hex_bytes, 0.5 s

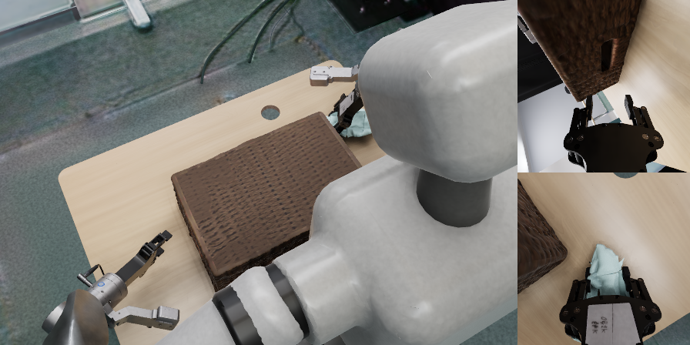R 171 1076 831, -43 90 5, 13 0 99, 44. L -219 1016 468, 46 42 78, -42 88 -22, 48. Camera 1100, -1 84 54, 100 2 0

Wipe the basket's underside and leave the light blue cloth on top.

88E8026C27C3877852FFF8008008008008008004B9
